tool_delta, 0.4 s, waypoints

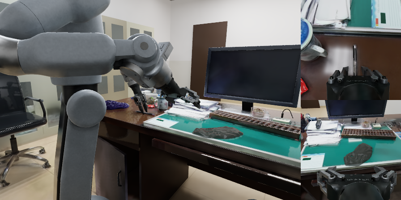R 132 157 642, 55 59 60, 73 1 -68, 102. L -33 318 1118, 35 91 -23, -55 0 -84, 37. Camera 313, 0 21 98, 100 0 0

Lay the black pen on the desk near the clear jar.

L500500500500500500463
